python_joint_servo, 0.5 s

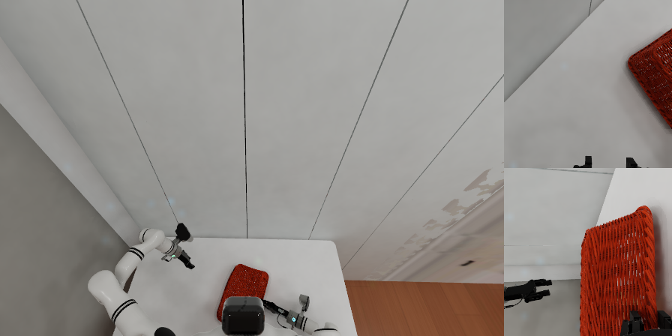R joints 1 114 72 24 135 -79 -245, 225 -80 40, 45 86 -21, -8 -20 -98, 25. L joints -45 -58 128 71 74 72 -143, 370 279 184, 5 -22 -98, -82 -57 9, 45. Camera -59 -17 1320, 69 -1 -73, -1 -100 1
right.servo_j([0.022, 1.983, 1.253, 0.423, 2.354, -1.372, -4.277])
right.gripper.move(0.025)
left.servo_j([-0.786, -1.012, 2.230, 1.246, 1.288, 1.258, -2.495])
left.gripper.move(0.045)

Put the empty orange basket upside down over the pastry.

right.servo_j([0.029, 1.983, 1.248, 0.411, 2.351, -1.375, -4.277])
right.gripper.move(0.027)
